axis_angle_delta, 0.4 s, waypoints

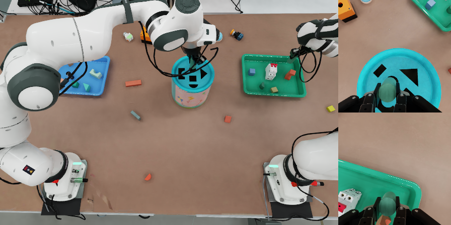R 587 -647 103, 21 5 -98, 24 -97 0, 30. L 446 -84 261, 15 -15 -98, -73 -68 -1, 30. Camera -98 3 1024, 36 2 -93, 1 -100 -2

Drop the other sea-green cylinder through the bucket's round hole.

right position: 0.0 0.0 0.0; gripper: 0.0
left position: -0.3 0.1 -0.7; rotation: 0.07 0.97 -0.24 0.3; gripper: 0.0
